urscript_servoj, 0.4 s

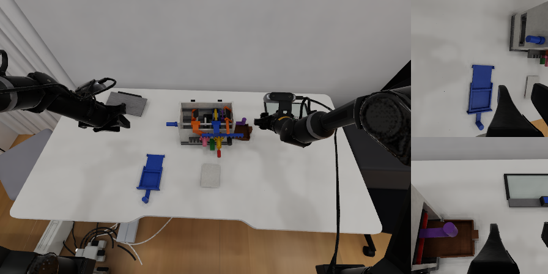R joints 16 123 -54 28 -27 -17, 468 -218 129, 74 0 -67, 0 -100 0, 52. L joints 7 100 -56 -40 39 26, 365 256 206, 28 -36 -89, 7 -92 39, 31. Camera 22 -2 684, 54 2 -84, 3 -100 0
servoj([0.2859, 2.1456, -0.9458, 0.4842, -0.4633, -0.2992]) # right
rq_move(123) # right
servoj([0.1241, 1.7524, -0.9824, -0.6971, 0.6845, 0.4514]) # left
rq_move(176) # left

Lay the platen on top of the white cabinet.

servoj([0.1362, 2.2759, -1.0487, 0.2141, -0.4904, -0.1344]) # right
rq_move(122) # right
rq_move(177) # left
